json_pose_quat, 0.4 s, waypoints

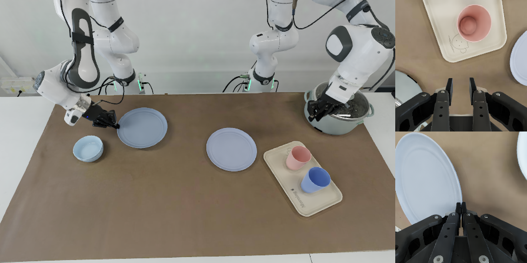R 415 -365 66, -4 51 -86, 6 -86 -52, 4. L 505 450 219, 0 -9 -100, 7 -99 9, 27. Camera 1024 -25 892, -57 3 -82, 3 100 1
{"right": {"position": [0.415, -0.365, 0.066], "rotation": [0.267, -0.963, -0.033, 0.012], "gripper": 0.004}, "left": {"position": [0.505, 0.450, 0.219], "rotation": [0.044, 0.998, 0.036, 0.000], "gripper": 0.027}}

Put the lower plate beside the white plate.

{"right": {"position": [0.502, -0.237, 0.070], "rotation": [0.299, -0.954, -0.033, 0.005], "gripper": 0.000}, "left": {"rotation": [0.044, 0.998, 0.036, -0.001], "gripper": 0.028}}
